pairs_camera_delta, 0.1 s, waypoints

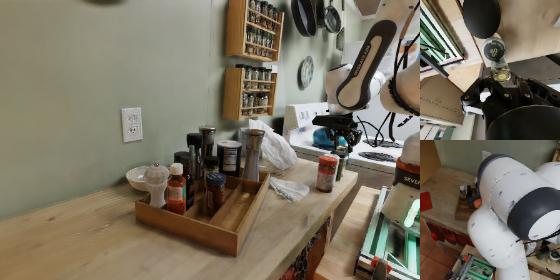R 567 37 891, 29 89 36, -48 -19 86, 52. Camera 327, 3 -97 -24

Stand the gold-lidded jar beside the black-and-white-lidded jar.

position x=+2 y=+15 z=+3 rotation rx=+1.9 ry=-0.2 rz=+0.5 grip=-40
